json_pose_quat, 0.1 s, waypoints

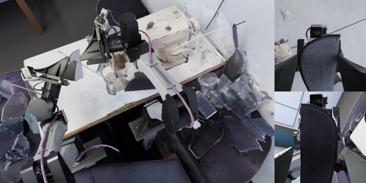R 233 -10 335, 28 96 -6, 40 -17 -90, 87. L 253 51 331, 68 -60 42, -39 18 90, 69. Camera -203 -9 857, 40 -19 -90, -44 -90 -1
{"right": {"position": [0.233, -0.010, 0.335], "rotation": [0.640, -0.724, -0.060, -0.248], "gripper": 0.087}, "left": {"position": [0.253, 0.051, 0.331], "rotation": [0.742, 0.506, 0.192, 0.396], "gripper": 0.069}}

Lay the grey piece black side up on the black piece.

{"right": {"position": [0.230, 0.001, 0.330], "rotation": [0.640, -0.725, -0.053, -0.250]}, "left": {"rotation": [0.743, 0.505, 0.192, 0.394], "gripper": 0.062}}
